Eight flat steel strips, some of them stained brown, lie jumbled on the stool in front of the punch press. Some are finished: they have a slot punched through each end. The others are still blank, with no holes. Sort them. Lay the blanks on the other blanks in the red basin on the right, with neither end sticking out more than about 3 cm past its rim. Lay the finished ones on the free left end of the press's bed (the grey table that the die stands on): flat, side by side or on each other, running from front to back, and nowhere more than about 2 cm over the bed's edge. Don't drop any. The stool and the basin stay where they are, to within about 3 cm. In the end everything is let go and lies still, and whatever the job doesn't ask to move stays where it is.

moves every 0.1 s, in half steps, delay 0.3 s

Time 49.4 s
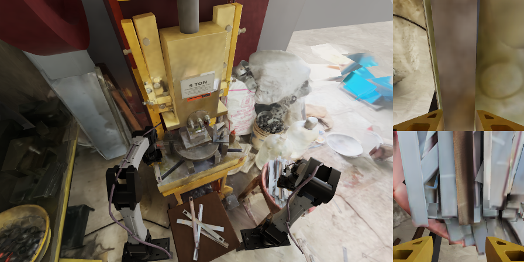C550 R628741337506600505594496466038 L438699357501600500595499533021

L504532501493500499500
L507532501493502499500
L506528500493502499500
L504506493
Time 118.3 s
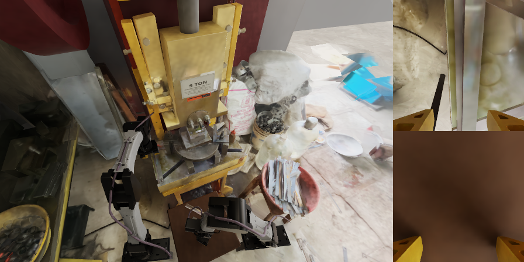C550 R508763281500600501544499590054 L435683361500600509594497534038

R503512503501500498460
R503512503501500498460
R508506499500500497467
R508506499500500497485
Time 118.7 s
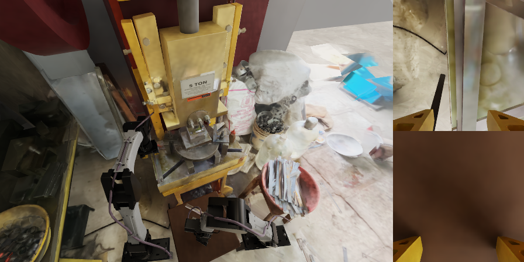C550 R508763281501600501545498590044 L435683361500600509594497534038

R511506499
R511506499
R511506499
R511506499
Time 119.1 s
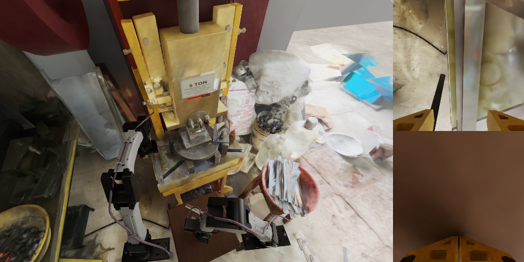C550 R507763282501600502545498590000 L435683361500600509594497534038

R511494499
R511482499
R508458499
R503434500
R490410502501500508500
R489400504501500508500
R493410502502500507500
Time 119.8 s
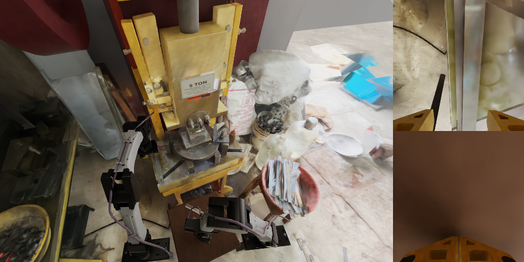C550 R509761281505600501544497590000 L435683361500600509594497534038

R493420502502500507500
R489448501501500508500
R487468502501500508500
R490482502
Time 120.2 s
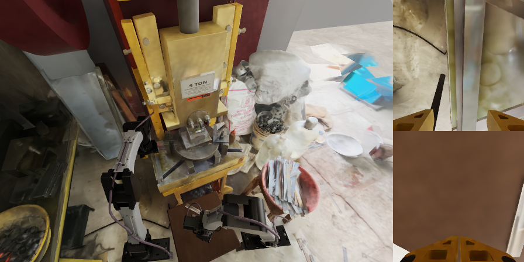C550 R509747281504600501544497590000 L435683361500600509594497534038

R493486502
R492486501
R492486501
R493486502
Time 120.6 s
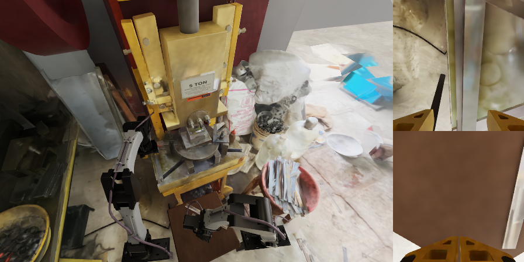C550 R509743281503600501544498590000 L435683361500600509594497534038

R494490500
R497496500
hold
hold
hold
